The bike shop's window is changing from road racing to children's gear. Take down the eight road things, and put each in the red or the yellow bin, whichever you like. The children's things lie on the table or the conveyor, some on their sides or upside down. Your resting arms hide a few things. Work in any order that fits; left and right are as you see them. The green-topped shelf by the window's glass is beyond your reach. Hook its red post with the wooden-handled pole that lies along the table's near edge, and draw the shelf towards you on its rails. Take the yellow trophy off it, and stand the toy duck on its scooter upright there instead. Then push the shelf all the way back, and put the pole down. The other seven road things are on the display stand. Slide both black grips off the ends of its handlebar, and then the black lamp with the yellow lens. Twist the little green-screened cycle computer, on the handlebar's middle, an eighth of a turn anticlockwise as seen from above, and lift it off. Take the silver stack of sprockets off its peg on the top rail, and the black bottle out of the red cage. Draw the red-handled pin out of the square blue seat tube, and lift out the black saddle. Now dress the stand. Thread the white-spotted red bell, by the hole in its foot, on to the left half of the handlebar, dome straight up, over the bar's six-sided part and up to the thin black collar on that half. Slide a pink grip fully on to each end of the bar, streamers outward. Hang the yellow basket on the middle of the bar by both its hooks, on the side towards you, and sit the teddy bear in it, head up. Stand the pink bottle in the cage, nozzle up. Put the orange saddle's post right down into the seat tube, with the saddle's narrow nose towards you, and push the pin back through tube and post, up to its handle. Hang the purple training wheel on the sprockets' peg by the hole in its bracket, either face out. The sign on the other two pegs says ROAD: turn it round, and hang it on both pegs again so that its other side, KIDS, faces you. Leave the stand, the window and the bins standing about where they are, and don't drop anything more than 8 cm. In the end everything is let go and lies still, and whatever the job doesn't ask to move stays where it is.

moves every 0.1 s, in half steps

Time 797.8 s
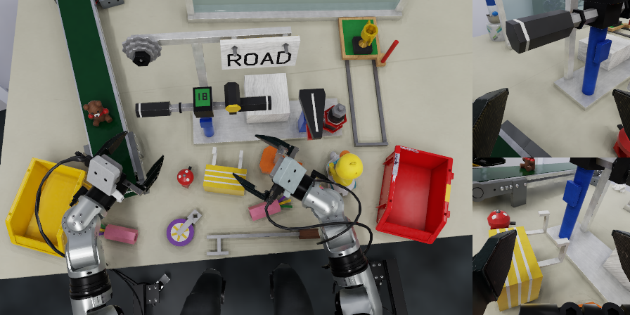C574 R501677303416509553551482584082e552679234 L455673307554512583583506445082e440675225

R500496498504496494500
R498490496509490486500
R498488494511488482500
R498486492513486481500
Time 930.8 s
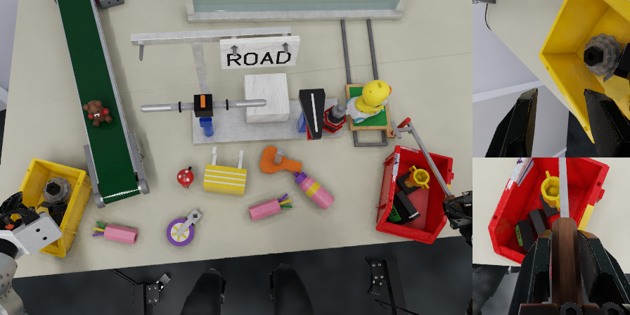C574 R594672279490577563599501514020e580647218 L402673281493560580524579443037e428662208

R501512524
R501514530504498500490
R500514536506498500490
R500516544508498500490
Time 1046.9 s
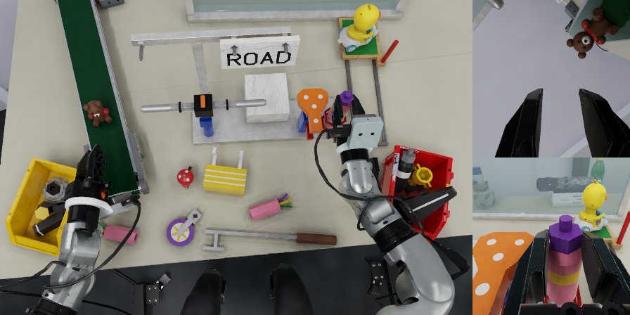C574 R549666329495501600600500505025e569653243 L434663303497516599429569487029e424651214

R502490502
R502492502
R502494502
R502498500
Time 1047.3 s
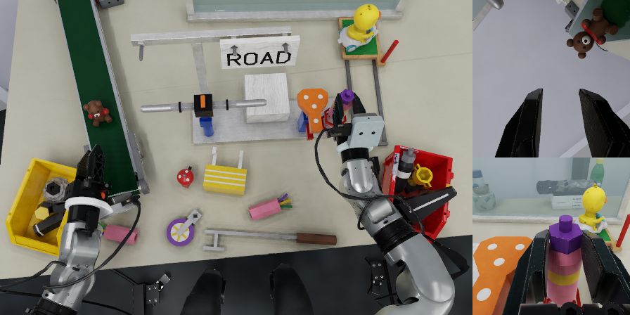C574 R549665329495500600600500505025e569653243 L434663303497516599429569487029e424651214

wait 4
R500504498
R500508496
R498510496
R498512496
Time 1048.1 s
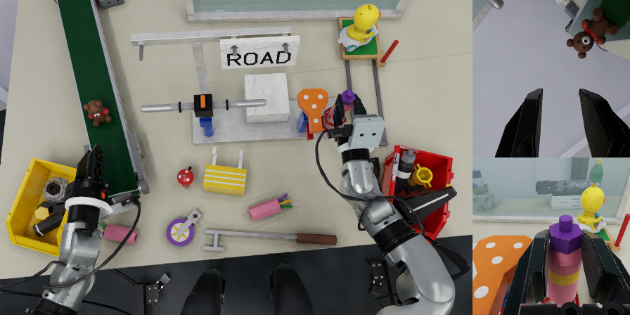C574 R550666329495500600600500505025e569653243 L434663303497516599429569487029e424651214

R496514498
R496516498
R496518500
R492520500
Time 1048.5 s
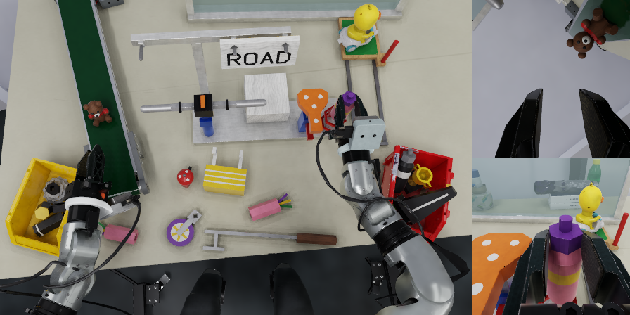C574 R550667329496499600600500504025e569654243 L434663303497516599429569487029e424651214

R492520500
R492520500
R494516498
R494514498
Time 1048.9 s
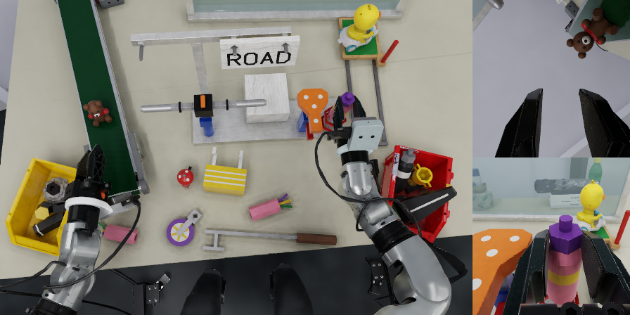C574 R550668329495499600600500505025e568654243 L434663303497516599429569487029e424651214

R494512498
R494512500
R494512500
R494512498
R494508498
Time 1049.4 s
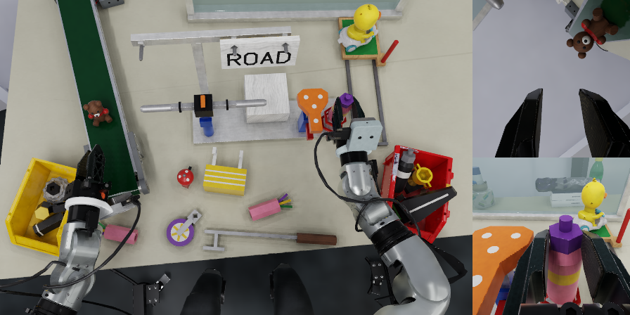C574 R550669329495499600600500505025e568655243 L434663303497516599429569487029e424651214

R496506498
R498504500
hold
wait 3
R500508500500500502500
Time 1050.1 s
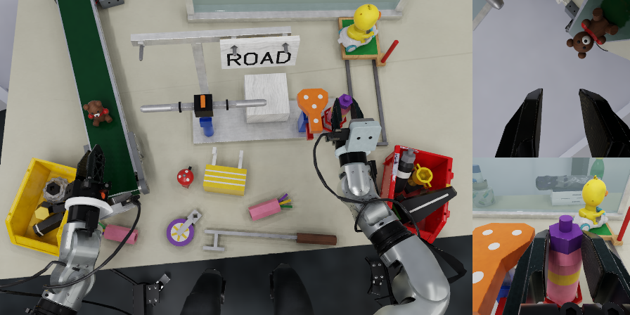C574 R549670329495500600600500505025e568655243 L434663303497516599429569487029e424651214

R502516500
R502524502
R502526502500500500490
R502528500500500500504
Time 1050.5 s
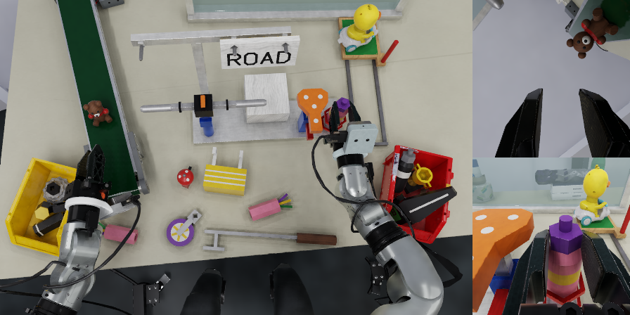C574 R550674329495501600600501505025e567657243 L434663303497516599429569487029e424651214

R502524500
R500518500
R500514500
R500514500
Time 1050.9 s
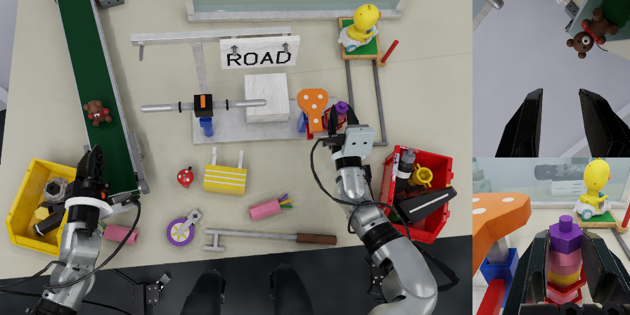C574 R550678329495501600600501505025e566660243 L434663303497516599429569487029e424651214

R500516500
R500510500
R500508500
R500510500
